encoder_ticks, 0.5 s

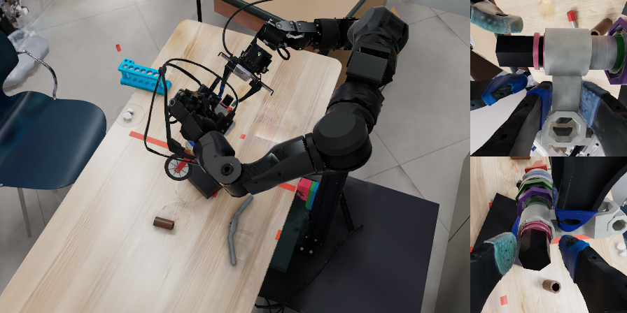R joints 30 42 -35 106 36 43 -42, 313 -25 259, 34 70 -63, 93 -16 33, 34. L joints -69 -29 72 70 70 -8 -63, 351 -2 247, 0 -68 -73, 34 69 -64, 20. Camera -20 739 1240, 21 -52 -83, -93 -38 0
2389,2522,1652,3249,2455,2542,1565,34,1267,1718,2872,2847,2842,1956,1328,20

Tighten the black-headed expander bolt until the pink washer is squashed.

2633,2662,1305,3249,1734,2496,2202,35,1267,1718,2872,2847,2842,1956,1328,0
